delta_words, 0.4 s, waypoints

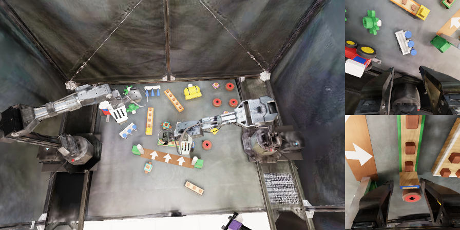R 93 999 289, 30 95 -2, 12 -1 99, 47. L -243 838 376, 0 100 0, 48 0 -88, 47. Camera 1033, 0 91 42, 100 0 0

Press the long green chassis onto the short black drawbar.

R left 2 up 6 away 1 tipleft 1 open 1 L right 0 tipaway 0 open 1
